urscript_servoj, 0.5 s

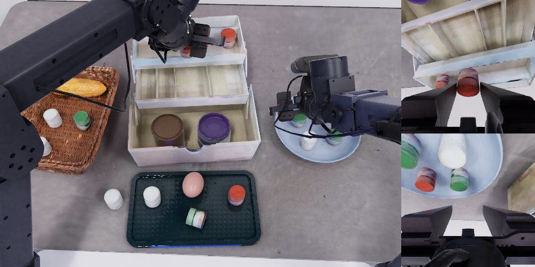R joints 14 94 51 -3 4 2, 413 -200 81, 66 14 -74, -21 98 0, 54. L joints -37 115 110 -50 -14 -18, 450 47 209, 58 -13 -80, 21 98 0, 33. Camera -102 -8 715, 56 3 -83, 4 -100 0
servoj([0.2507, 1.6443, 0.8938, -0.0541, 0.0628, 0.0316]) # right
rq_move(98) # right
servoj([-0.6391, 1.9989, 1.9184, -0.8715, -0.2493, -0.3140]) # left
rq_move(159) # left

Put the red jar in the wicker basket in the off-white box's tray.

servoj([0.2508, 1.6430, 0.8929, -0.0521, 0.0620, 0.0325]) # right
rq_move(97) # right
servoj([-0.6645, 2.1241, 2.0972, -0.8991, -0.2669, -0.3158]) # left
rq_move(200) # left
